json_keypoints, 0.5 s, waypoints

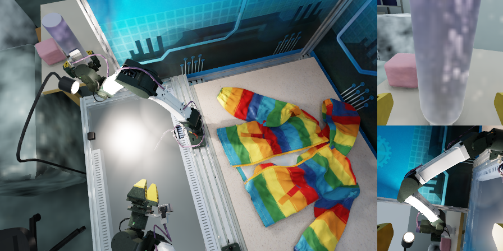R -236 78 199, 47 88 -2, 14 -10 -98, 92. L -445 727 154, -32 95 -1, 95 32 3, 93. Camera -119 -15 922, 10 35 -93, 96 -27 0
{"right": {"points": [-292.3, -28.1, 202.2, -244.1, 83.6, 254.7, -228.1, 72.2, 144.2]}, "left": {"points": [-406.6, 613.3, 154.6, -391.2, 745.0, 155.2, -498.1, 709.2, 152.0]}}

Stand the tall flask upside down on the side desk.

{"right": {"points": [-292.3, -28.1, 202.4, -244.2, 83.7, 255.2, -227.9, 72.2, 144.0]}, "left": {"points": [-404.8, 602.1, 161.5, -388.6, 733.8, 159.5, -495.8, 698.3, 153.7]}}
